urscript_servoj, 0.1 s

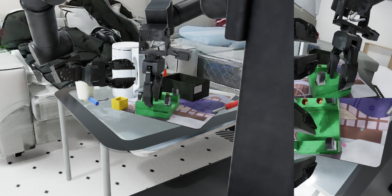R joints -61 -9 102 -85 50 -38 67, 244 61 44, 0 -1 -100, -59 80 -1, 55. L joints -55 41 -100 -53 -69 -56 65, 319 107 143, -7 -99 -9, -26 10 -96, 28. Camera -527 573 387, 80 -50 -33, -53 -85 0
servoj([-1.0566, -0.1541, 1.7772, -1.4912, 0.8641, -0.6587, 1.1755]) # right
rq_move(85) # right
servoj([-0.9642, 0.7081, -1.7464, -0.9262, -1.2120, -0.9844, 1.1422]) # left
rq_move(168) # left

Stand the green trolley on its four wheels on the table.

servoj([-1.0470, -0.1473, 1.7827, -1.4732, 0.8822, -0.6597, 1.1557]) # right
rq_move(82) # right
rq_move(164) # left
